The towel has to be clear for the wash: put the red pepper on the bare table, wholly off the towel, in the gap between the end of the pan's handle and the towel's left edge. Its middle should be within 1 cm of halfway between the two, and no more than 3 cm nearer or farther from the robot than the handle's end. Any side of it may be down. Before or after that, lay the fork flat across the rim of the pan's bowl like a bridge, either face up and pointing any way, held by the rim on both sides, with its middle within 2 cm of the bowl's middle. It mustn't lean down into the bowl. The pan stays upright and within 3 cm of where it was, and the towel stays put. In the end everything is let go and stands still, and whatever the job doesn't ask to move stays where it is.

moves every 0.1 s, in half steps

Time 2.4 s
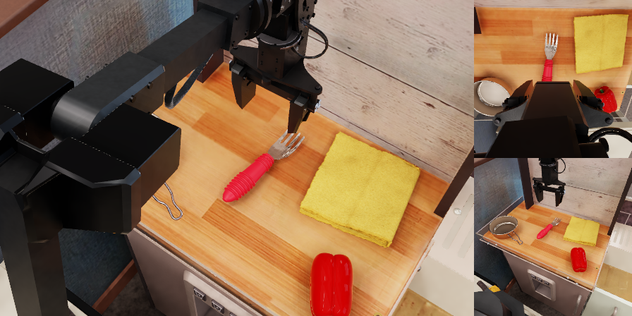C558 R509624341499600493418503557053

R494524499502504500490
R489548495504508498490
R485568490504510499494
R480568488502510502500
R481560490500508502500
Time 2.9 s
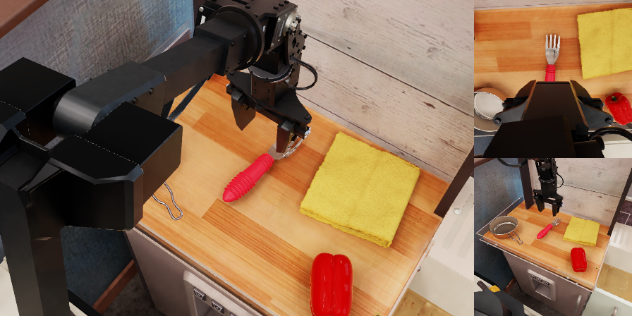C558 R508634341500600499421501561044

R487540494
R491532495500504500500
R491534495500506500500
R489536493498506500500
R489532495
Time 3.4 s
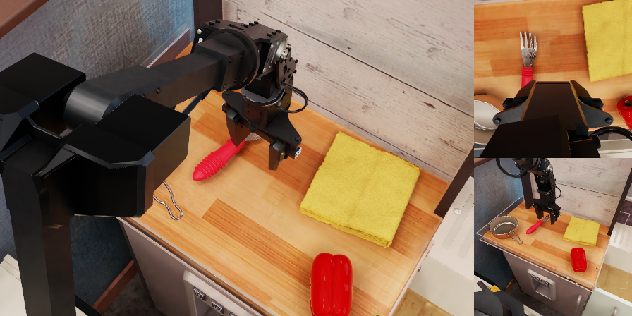C558 R506641340501600500423500564044

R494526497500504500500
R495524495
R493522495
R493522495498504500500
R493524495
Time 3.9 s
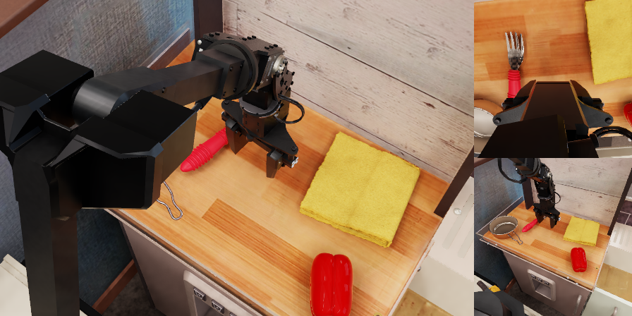C558 R506645340501600501424500565044

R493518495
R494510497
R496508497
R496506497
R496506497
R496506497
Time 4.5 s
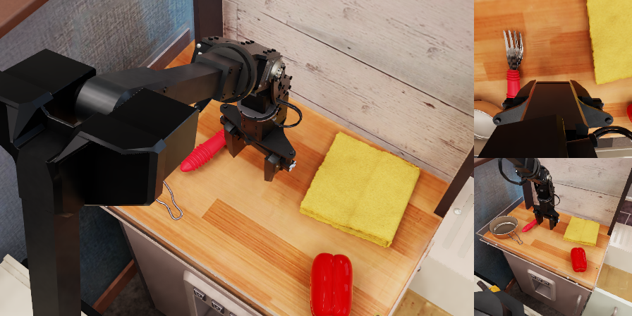C558 R505646340501600501425500566044

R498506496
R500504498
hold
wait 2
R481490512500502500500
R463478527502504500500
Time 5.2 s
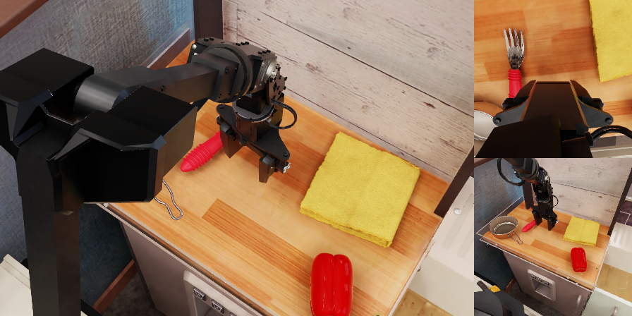C558 R503647341500600500426500568044

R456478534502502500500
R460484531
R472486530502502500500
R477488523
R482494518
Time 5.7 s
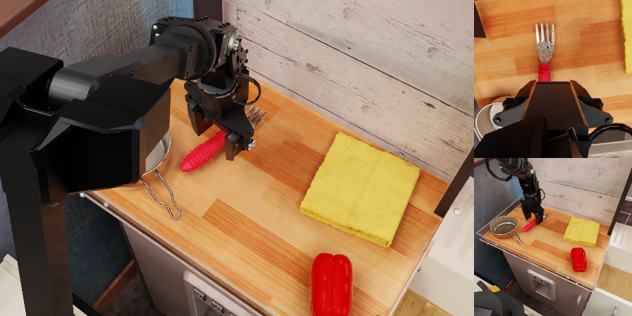C558 R494644347500600501428499569044

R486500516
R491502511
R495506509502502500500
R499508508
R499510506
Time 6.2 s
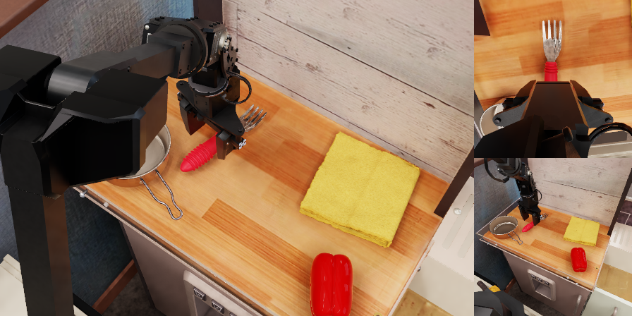C558 R492646348500600500428500570044

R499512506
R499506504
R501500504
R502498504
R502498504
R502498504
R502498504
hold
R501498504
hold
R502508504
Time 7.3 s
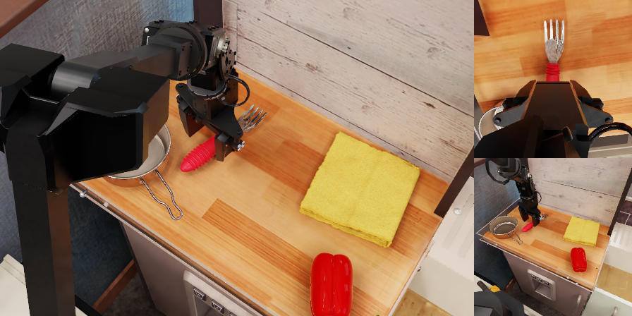C558 R492648348500600500428500570044

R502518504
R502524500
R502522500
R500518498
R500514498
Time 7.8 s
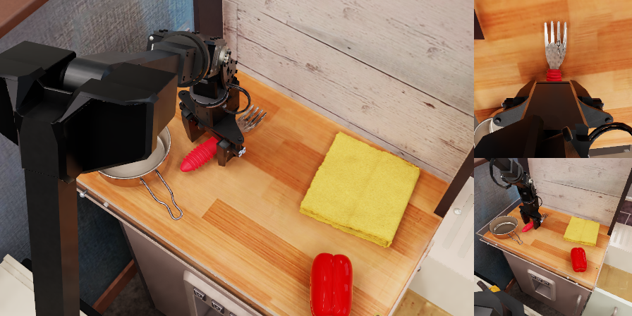C558 R492652349500600501428499570044

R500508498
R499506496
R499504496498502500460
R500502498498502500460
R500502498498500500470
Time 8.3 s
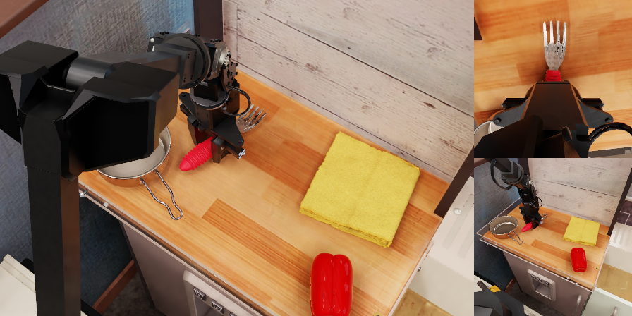C558 R492653349500600501429499570025

R499502496498500500476
R500502498498500500476
R500500498500500500476
R500474498
R500444498
R490438497
R482440502
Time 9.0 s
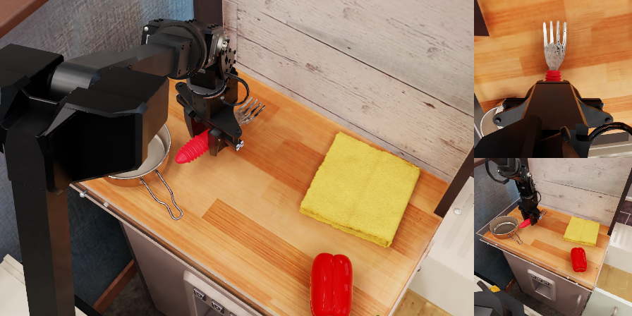C558 R491646348499600500429500571025

R457454497
R438462492
R442472487
R437482484
R437490482
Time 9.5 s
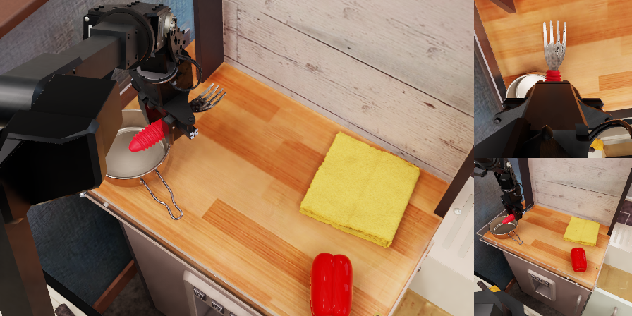C558 R478639347499600501430498572025

R438490486
R456494490
R466498490
R471504492
R473506491
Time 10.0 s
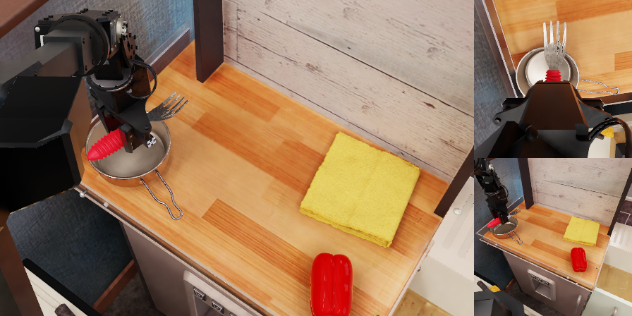C558 R468640344499600500430499571025

R477504495
R481504494
R490500497
R494504497
R496510497
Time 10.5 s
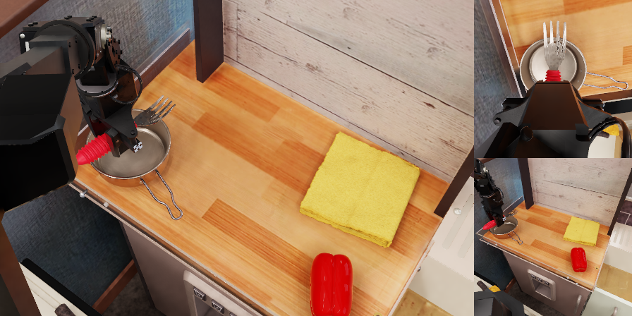C558 R464641343498600500430499571025

R494512497
R494512497
R496508497
R498504498
hold
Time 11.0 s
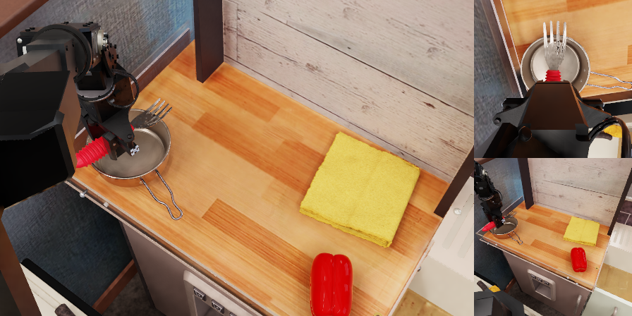C558 R463642343498600501430498571025

hold
R502508500
R504516501503500496490
R504518499
R499514496
R500508498
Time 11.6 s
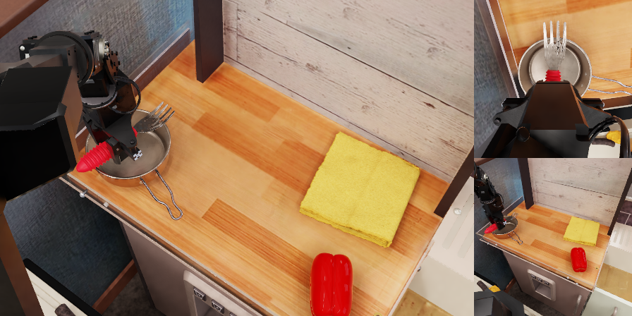C558 R464645344500600503430498571025

R500504498
R500504498500498500514
R500504498500498500511
R500504498500500500509
hold
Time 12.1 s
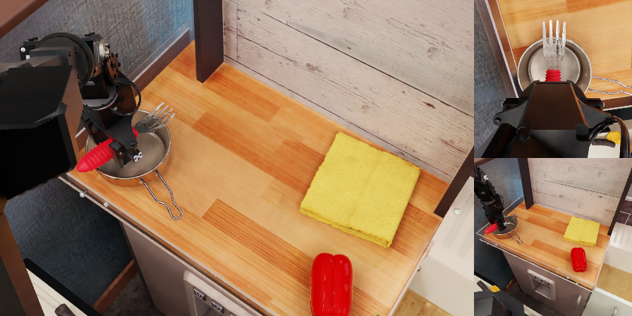C558 R464646344500600503430498571034

hold
hold
R500476498500496500500
R502448498500494500500
R521444487500488500500
R538450479502486500500
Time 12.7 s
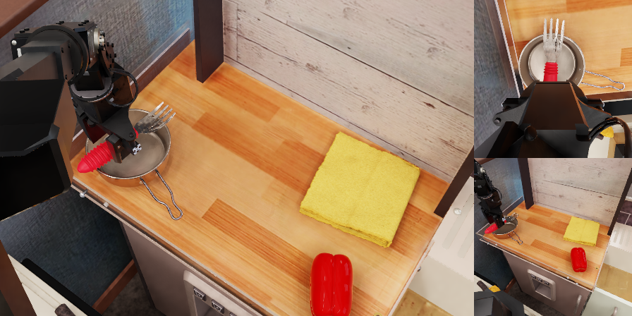C558 R465639342500600502424499565034

R553466471502486502518
R568480463500488502518
R570486461500490500511
R568490461500488500500
R569494459500488500500
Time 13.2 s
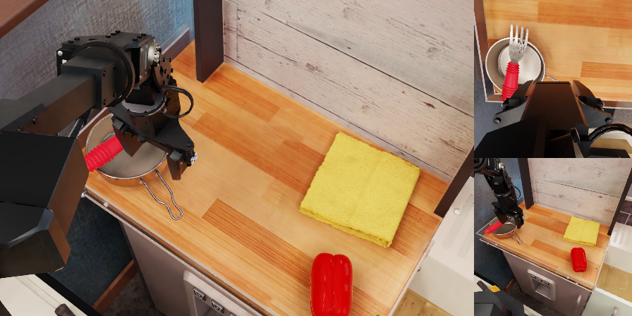C558 R480636333502600502414500551052

R569496459500490502500
R567496459500490502500
R567496459500490500500
R567498459500490500500
R567496459502490502500
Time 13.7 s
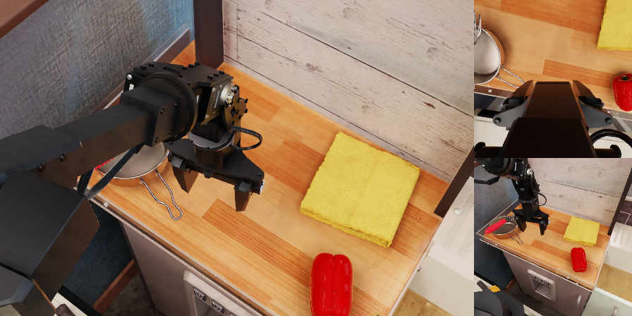C558 R496636323501600500407501537052

R567498459502490502500
R567498459502490500500
R567498459500490500500
R567500459500490500500
R566498461502492500500
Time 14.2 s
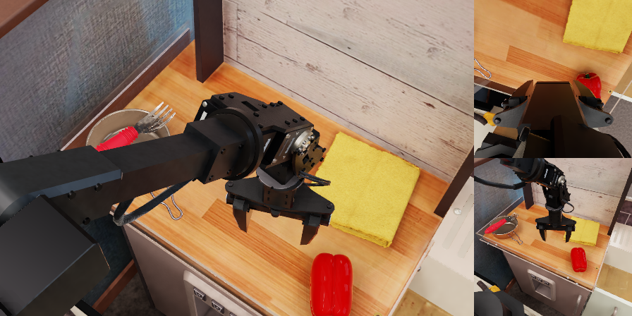C558 R511636313501600500403501523052

R543498476
R538502481500498500500
R538506483502492500500
R538506481502494500500
R534504483
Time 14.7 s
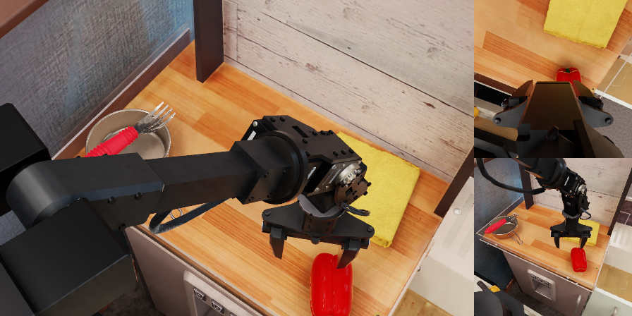C558 R519638308500600499401500517052

R529502488502498500500
R523502493
R518504496502500500500
R514506496
R514508496502498498500
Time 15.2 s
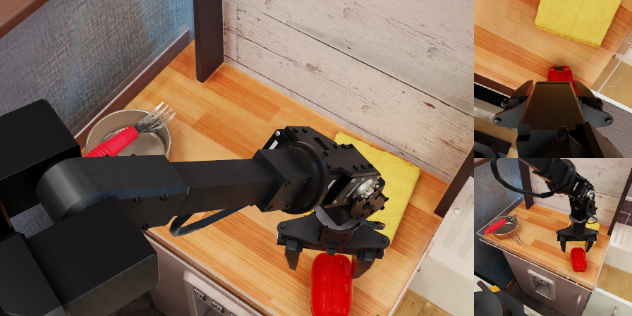C558 R522640306500600499401500514052

R516510496
R514508496502498500500
R510502499
R506498499
R506496501
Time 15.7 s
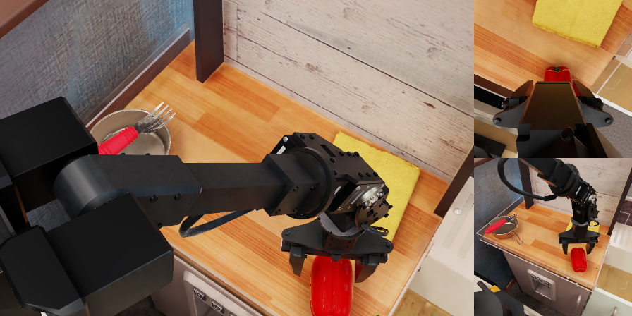C558 R523642305500600499401500512052

R508496501
R508496501
R506496501
hold
hold
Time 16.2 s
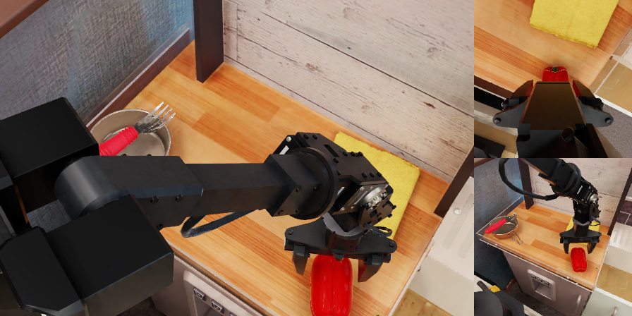C558 R524641305500600500401500513052

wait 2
R499506496
R499510494
R499512494
R497512494
R498522496
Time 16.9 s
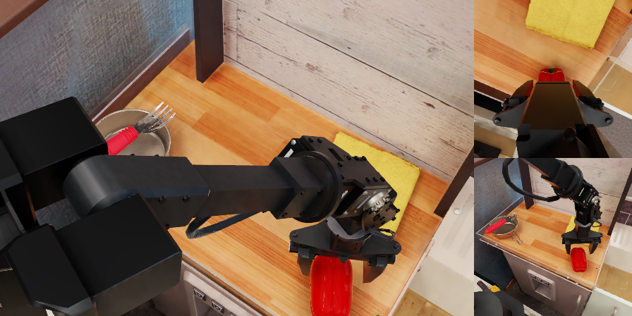C558 R526643306502600501401502513052

R496532497
R493534495
R493530495
R491522495
R491516495
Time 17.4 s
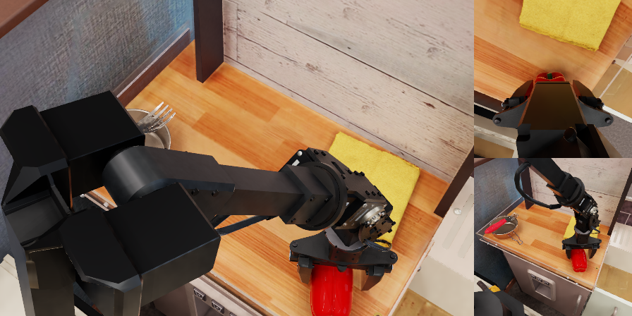C558 R526648306502600501401502513052

R493512495
R494510497
R492506497498500502460
R494504497498500502460
R493504495498500502460
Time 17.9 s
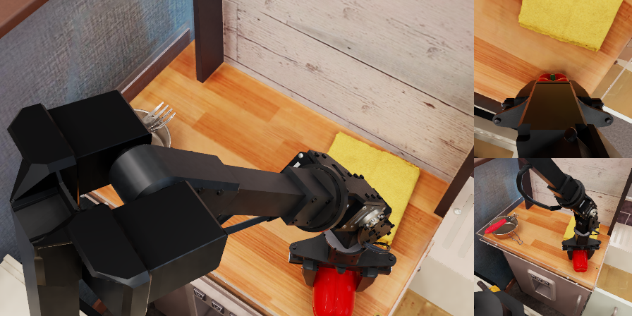C558 R526649306502600501401502513042

R494504497498500502460
R494504497498500502460
R486484502500508500490
R478466505500516500490
R460464519500522500490
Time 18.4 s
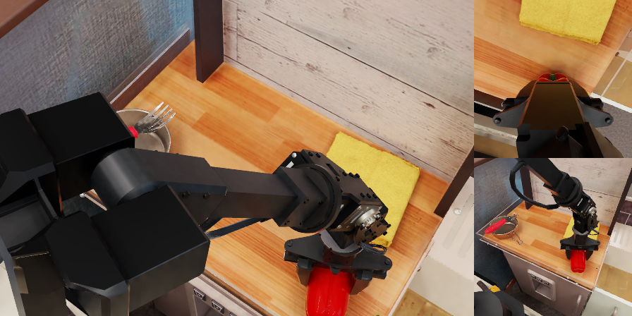C558 R524647305501600501403501523041

R446466535500524498490
R444476536500516500490
R442484536500516500490
R438490536500522500490
R434494539500518500490
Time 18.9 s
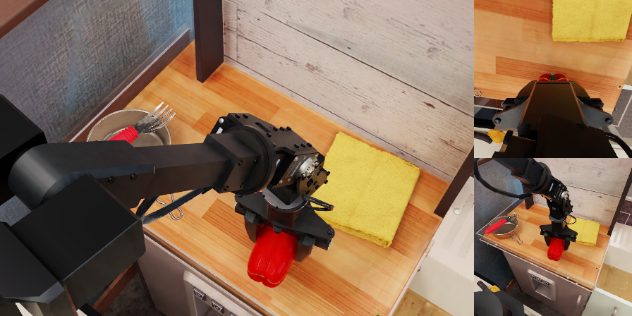C558 R510643314501600501410500544041

R459496524500508500490
R466502521500506498490
R466506521500514498490
R464506521500508500490
R472506518502506500490
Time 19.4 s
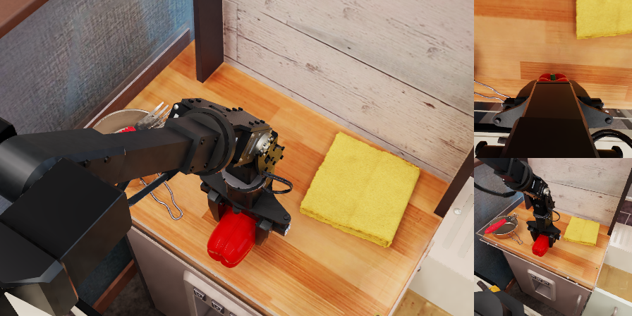C558 R501644319500600501415500553041

R477504513500506500490
R481502511500504500490
R487506510500504500490
R491512505500504498490
R493514505500504498490
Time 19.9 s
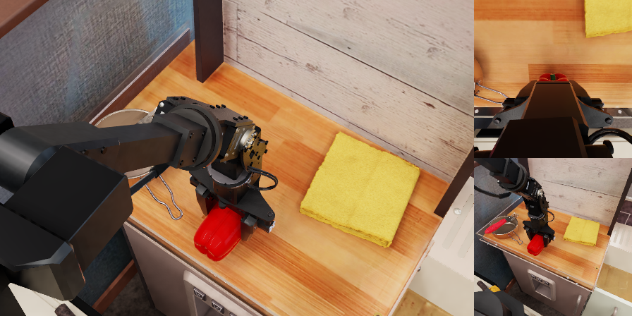C558 R498645321500600501418499558041

R491514505500504500490
R490510503
R494504501
hold
hold
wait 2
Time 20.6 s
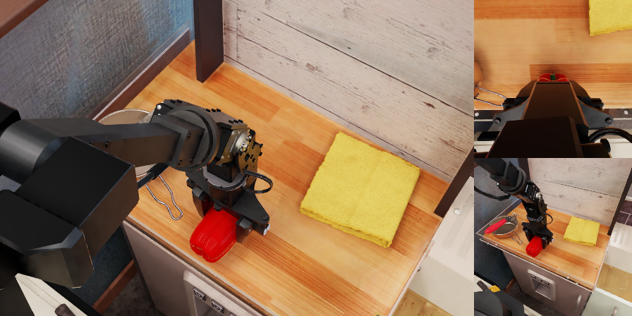C558 R497647321500600501419499559041

hold
hold
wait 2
R506504503
R513506506
R511510505
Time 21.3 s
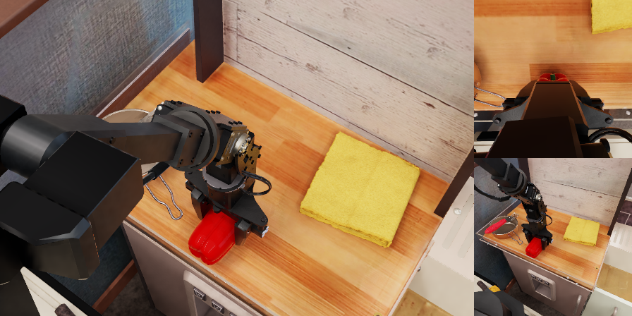C558 R497648321500600500419500559041

R506508503
R505504505
R506504503
R506502503502502500514
R506502503500502500510
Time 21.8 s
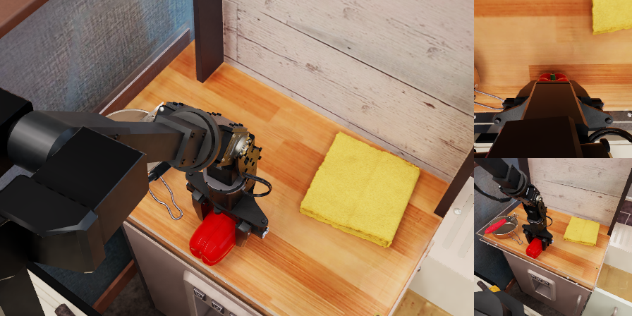C558 R497649321500600500419500559046

R504502503500500500508
R505498505
R504498503
R504498501
R502482502
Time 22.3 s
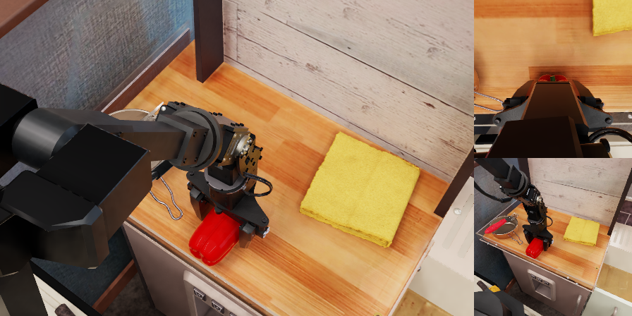C558 R497650321500600500419500559050

R502466500
R502438500
R502416502
R518402500
R531398494
